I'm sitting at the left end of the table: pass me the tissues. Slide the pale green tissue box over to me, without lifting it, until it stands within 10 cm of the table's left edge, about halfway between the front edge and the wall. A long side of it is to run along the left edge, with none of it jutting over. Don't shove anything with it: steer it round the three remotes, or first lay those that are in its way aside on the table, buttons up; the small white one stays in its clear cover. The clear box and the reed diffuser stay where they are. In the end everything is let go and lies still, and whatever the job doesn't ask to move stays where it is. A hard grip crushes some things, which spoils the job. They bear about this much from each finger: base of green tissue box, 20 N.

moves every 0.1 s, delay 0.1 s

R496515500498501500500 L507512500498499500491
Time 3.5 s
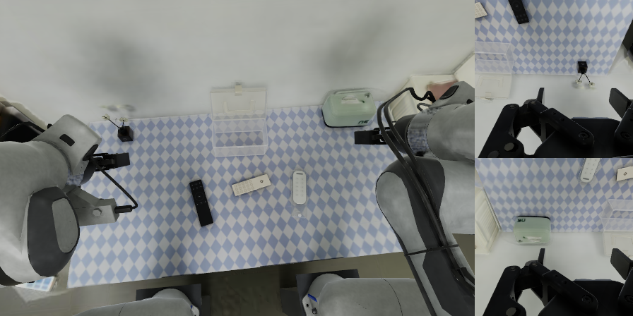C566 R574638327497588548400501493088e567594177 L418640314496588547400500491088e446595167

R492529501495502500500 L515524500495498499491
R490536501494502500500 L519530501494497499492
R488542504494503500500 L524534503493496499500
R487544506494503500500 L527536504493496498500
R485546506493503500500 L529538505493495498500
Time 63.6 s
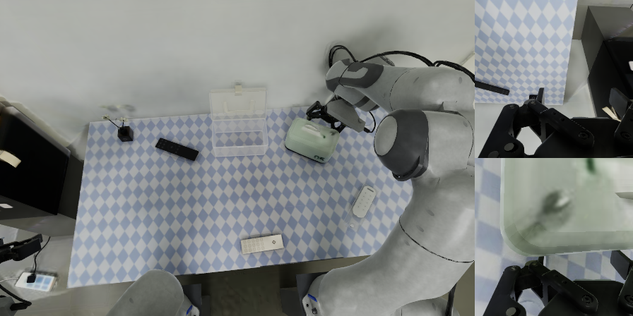C566 R569732384459590483414469541088e581600301 L362672276494588548401500489088e469579196

R500499502
R500499502
hold
hold
hold
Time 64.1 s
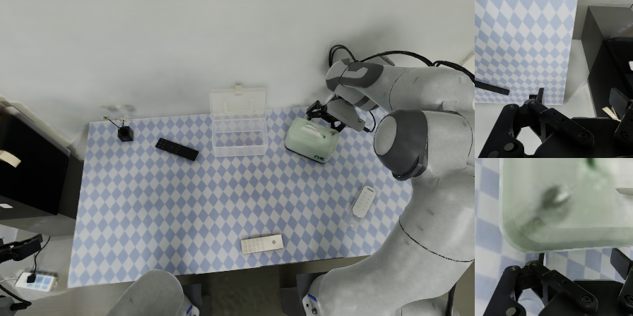C566 R569732385459590484414468541088e581600301 L362672276494588548401500489088e469579196

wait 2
R499499493500498501500
R498498486501497501500
R493499476500496500500
R488499467499495499500
R484498457498495496500
R481497449496496494500
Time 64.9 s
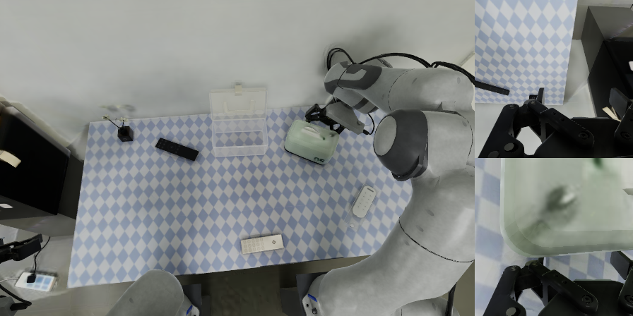C566 R567734380460590481413469538088e579599300 L362672276494588548401500489088e469579196

R482495450496497493500
R485494447494502491500
R488494445492506490500
R491493449492508490500
R492493448491512490500
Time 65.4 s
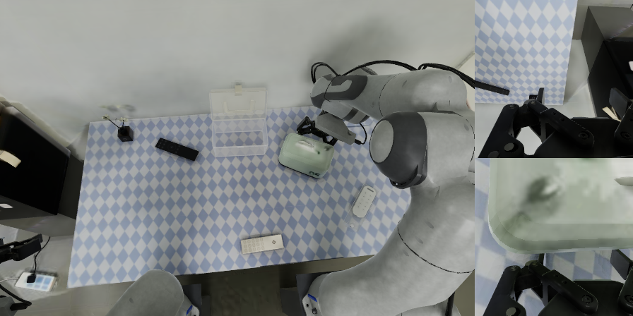C566 R560735365467590473411480541088e574593296 L362672276494588548401500489088e469579196

R492492449490515489500
R492492448489518490500
R491491449489519490500
R489491451488521491500
R488490453488522492500
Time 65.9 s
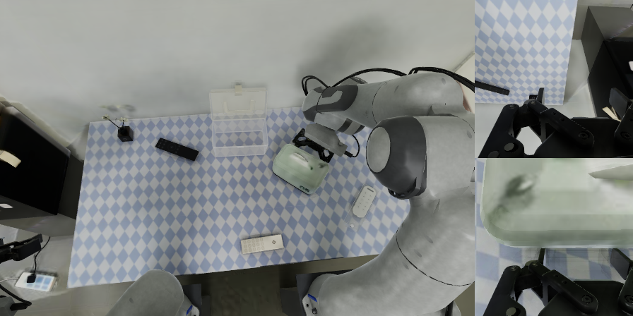C566 R556735350471589466420497559088e570589292 L362672276494588548401500489088e469579196

R485490454488523494500
R481489455488524495500
R477488456489525497500
R475487457489525498500
R472487459489525499500
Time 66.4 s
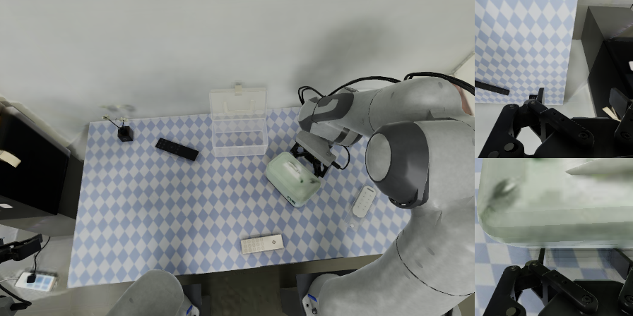C566 R551735338468586461438512578088e568585288 L362672276494588548401500489088e469579196

R471487460489525499500
R467487461490525499500
R463487461491525500500
R458487463493525500500
R455488466495524499500
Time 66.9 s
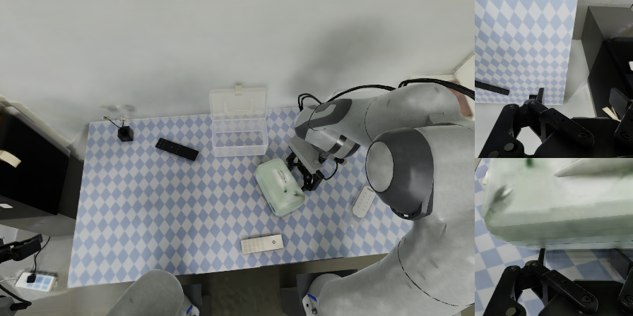C566 R540734327457581460463524590088e566582284 L362672276494588548401500489088e469579196

R462489472497520499500
R461490475498518499500
R459491477500518499500
R458492478501518499500
R455492479501517498500
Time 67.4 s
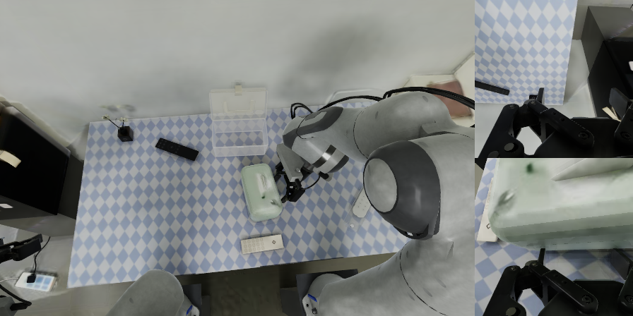C566 R524733320449580467482527595088e562579279 L362672276494588548401500489088e469579196

R455492481500515498500
R456492483500514498500
R459493486501513499500
R465494489501511499500
R472494491501510499500
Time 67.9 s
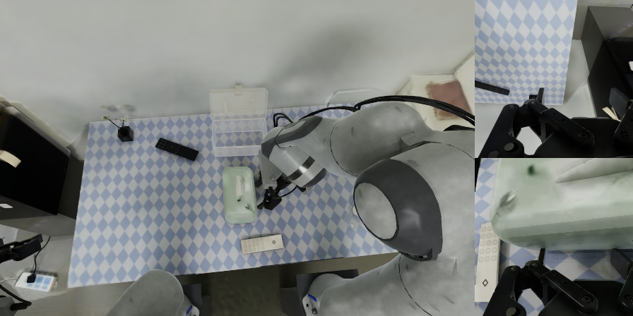C566 R508732316446580474494528596088e557578276 L362672276494588548401500489088e469579196

R478495493500509499500
R483495494500508499500
R487495495500507499500
R489496496501506499500
R490496496501505499500
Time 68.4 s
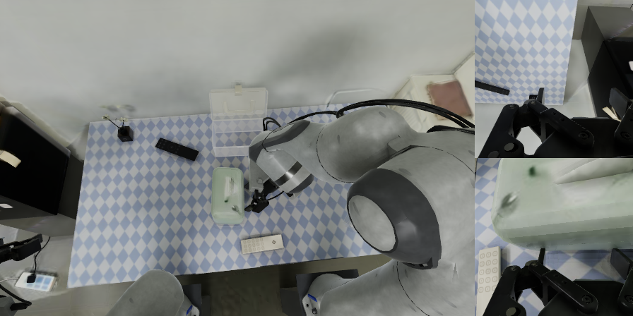C566 R499732315444580477501528596088e554578275 L362672276494588548401500489088e469579196

R490496497501505499500
R490496497500505499500
R490496498500505499500
R492496498500505499500
R494497499500504499500
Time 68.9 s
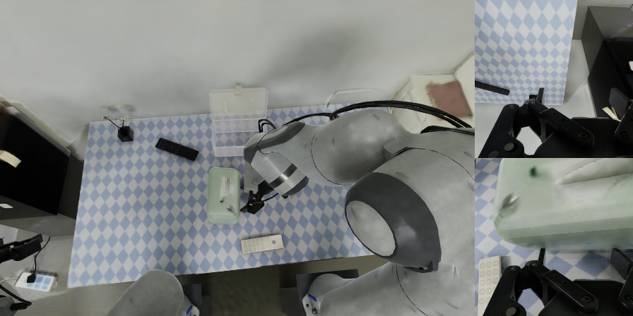C566 R496732314444580478503528596088e552578275 L362672276494588548401500489088e469579196

R496497499501504499500
R498497499501504499500
R498497499501504499500
R499497499500503500500
R500497498
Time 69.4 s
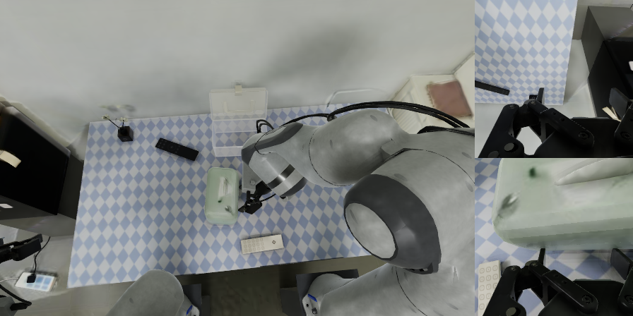C566 R494732314444581480504527596088e552578275 L362672276494588548401500489088e469579196

R501498498
R502498498
R502498498
R502498499
R502498499
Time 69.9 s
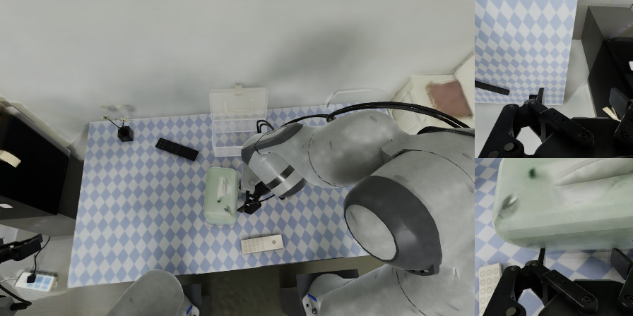C566 R494731314444580480506527596088e552578274 L362672276494588548401500489088e469579196

R502499499
hold
hold
hold
hold
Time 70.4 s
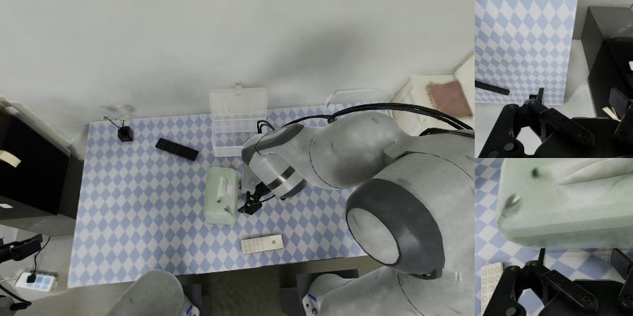C566 R495731314444581481506527596088e552577273 L362672276494588548401500489088e469579196

hold
R493501500500501500500
R486502499500503500500
R475502499500504500500
R467502500500505499500
R457503502500505499500
R449503505499505500500
R452505506499505500500
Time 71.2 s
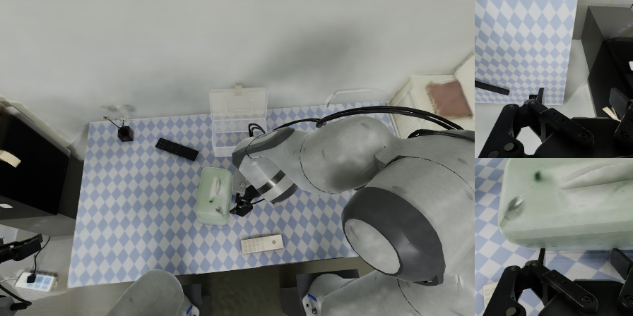C566 R485729313444581484511527596088e549578273 L362672276494588548401500489088e469579196

R451507508499505501500
R450509510499505501500
R449510511499504501500
R446510512499504500500
R444511513499503500500
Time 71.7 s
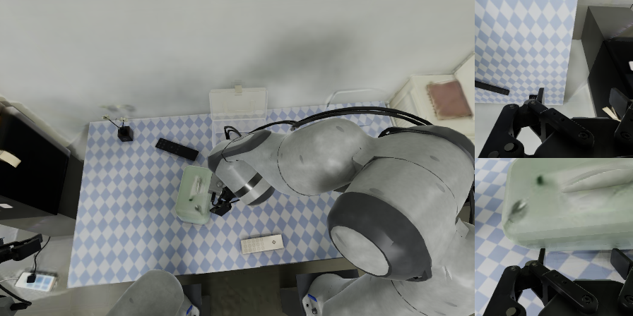C566 R469729314443581486515527595088e543580275 L362672276494588548401500489088e469579196

R446511513499503500500
R446511513
R446512514
R448512515
R447513515499498500500
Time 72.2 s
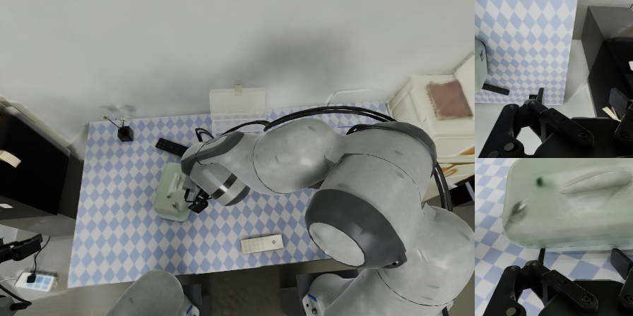C566 R451728316442581488518527595088e537585279 L362672276494588548401500489088e469579196

R447513516500496500500
R449514517500496500500
R449515518500495499500
R449515517500494499500
R450515516500493499500
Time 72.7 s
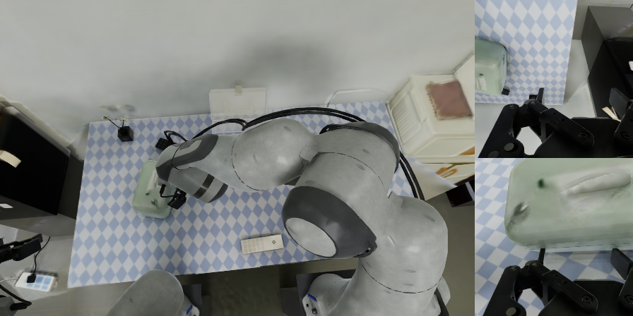C566 R434728320443581485513527596088e529591282 L362672276494588548401500489088e469579196

R449515514499492500500
R448515514498491500500
R450516514498491500500
R449516513499491499500
R448517512499490499500
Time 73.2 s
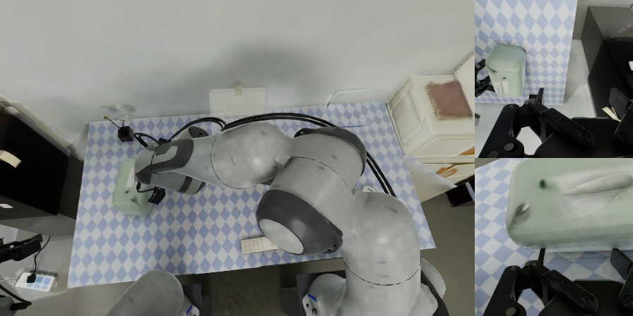C566 R416727322444580479503527596088e521599283 L362672276494588548401500489088e469579196

R450517510499491499500
R449518508499492499500
R452518507500493499500
R456519507500494499500
R465519507500496498500
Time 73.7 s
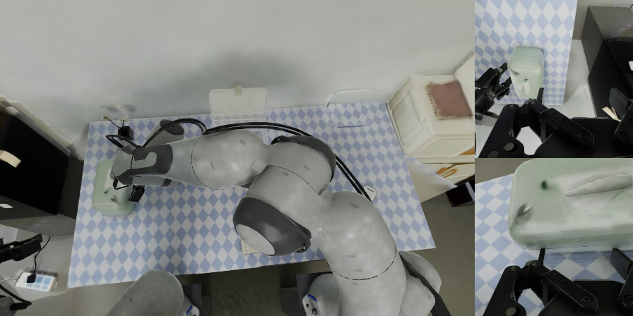C566 R399727323446580474495527596088e513608284 L362672276494588548401500489088e469579196

R471519507500497498500
R476519507500498498500
R480518506
R483518506
R486517506500498498500
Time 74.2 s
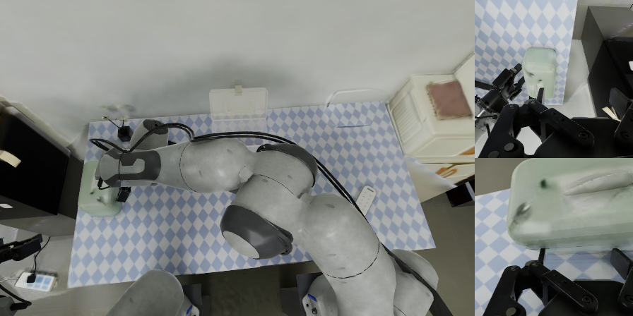C566 R390727323446580474494527596088e508614283 L362672276494588548401500489088e469579196

R488517505500498498500
R490517505500498498500
R490518505500498497500
R491518505500498497500
R494518505501498497500
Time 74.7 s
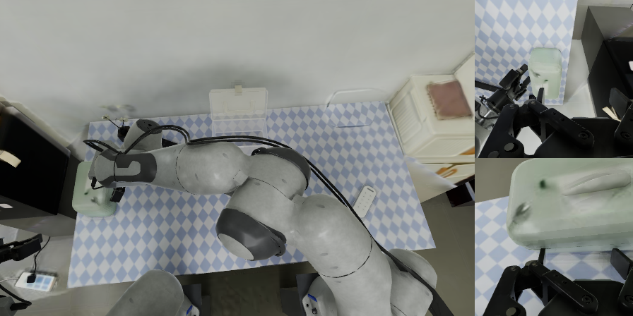C566 R386727323446579473493528596088e506617283 L362672276494588548401500489088e469579196

R497518505501498497500
R500518505501498497500
R501517505
R502517505
R502517505
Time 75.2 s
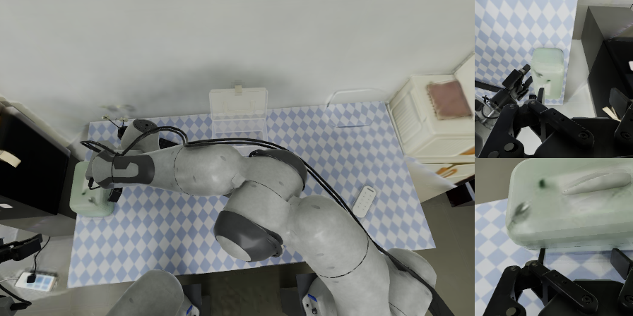C566 R385728323446580473492528596088e505619283 L362672276494588548401500489088e469579196

R501515504
R501511503
R500505502
hold
R500497500
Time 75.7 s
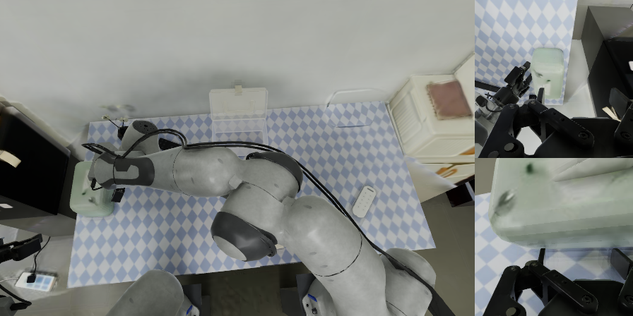C566 R385732324448581473492527596088e504623283 L362672276494588548401500489088e469579196

R501497499
R501498499
R502499499
R502499499
R502499499
R502499499
R502499499
R502499499
R502499499
R502499499
R502499499
R502499499
R502499499
R502498499
hold
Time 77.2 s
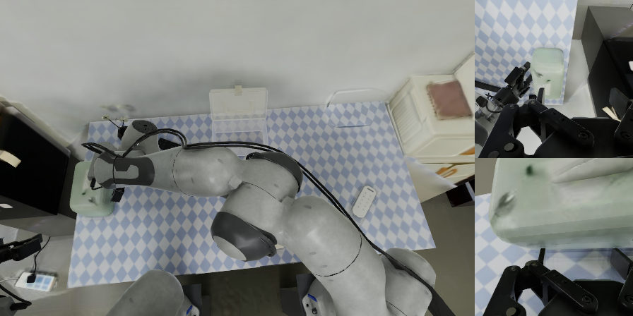C566 R385732324448581472492527596088e504623283 L362672276494588548401500489088e469579196

hold
hold
hold
hold
hold
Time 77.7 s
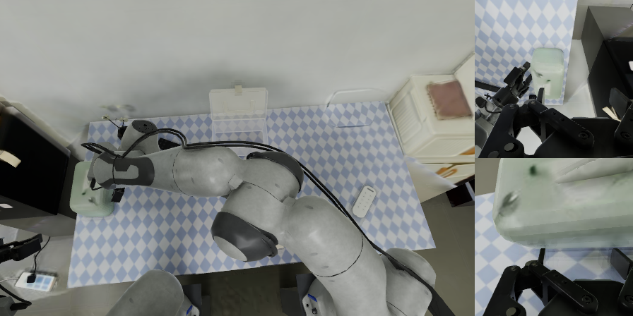C566 R385731324449581472492527596088e505621283 L362672276494588548401500489088e469579196

R513488509
R528475516
R533453519
R533436516
R529427509
R526426503
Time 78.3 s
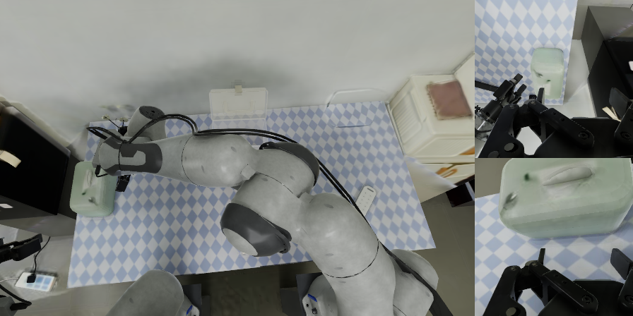C566 R392720331448581474494527596088e510613284 L362672276494588548401500489088e469579196

R519450497
R513474494
R508494494
R504505495
R500506498
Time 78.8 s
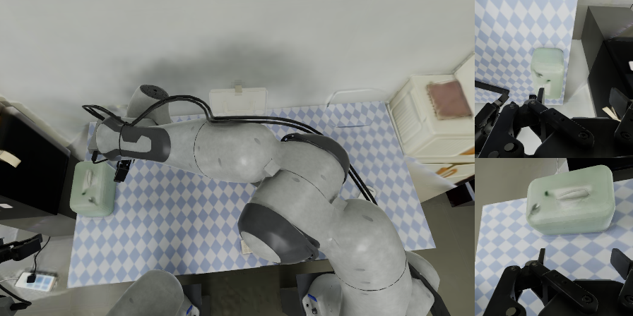C566 R399704331448581473493527596088e516601281 L362672276494588548401500489088e469579196

R498502500
R496498502
R495498503
R495498502
R495498502
R496499502
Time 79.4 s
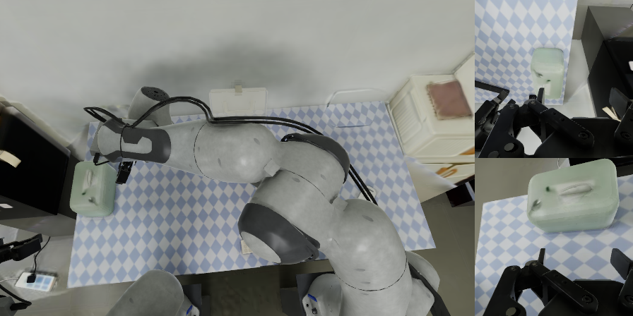C566 R399704331449581473493528596088e516601281 L362672276494588548401500489088e469579196

R497500501
R498502501
R498503501
R498503501
R499502500
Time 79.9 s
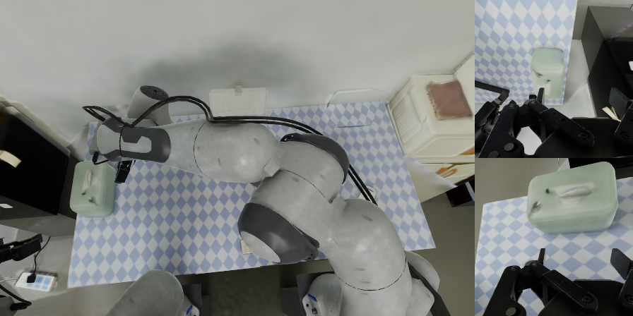C566 R398704331448581473492527596088e516601281 L362672276494588548401500489088e469579196

hold
hold
hold
hold
hold
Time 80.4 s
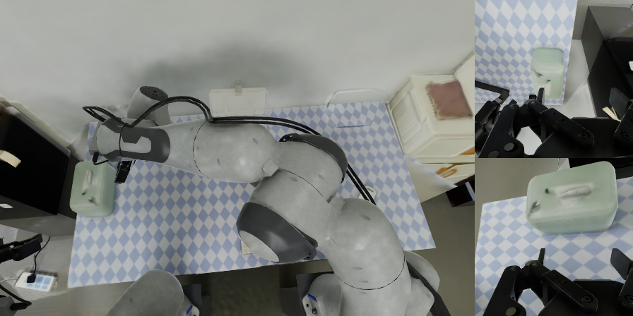C566 R398704331448581472492527596088e516602281 L362672276494588548401500489088e469579196

hold
hold
hold
hold
hold
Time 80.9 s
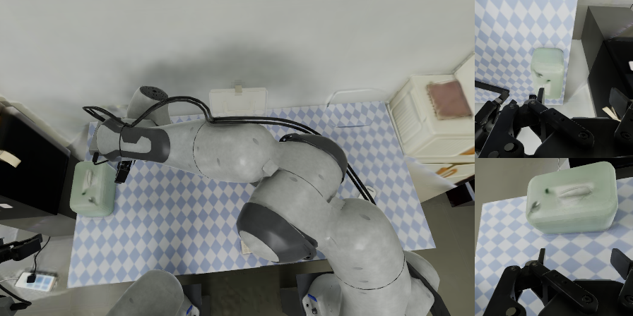C566 R398704331448581472492527596088e516602281 L362672276494588548401500489088e469579196

hold
hold
hold
hold
hold
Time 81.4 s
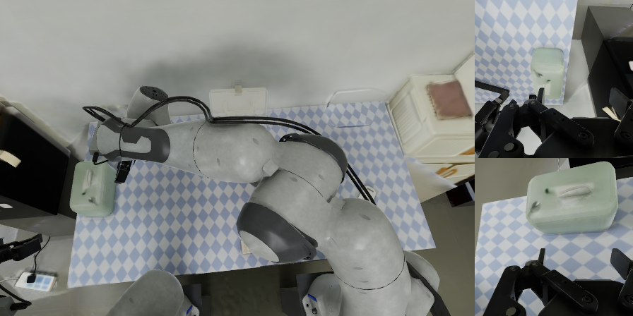C566 R398704331448581472492527596088e516602281 L362672276494588548401500489088e469579196

done
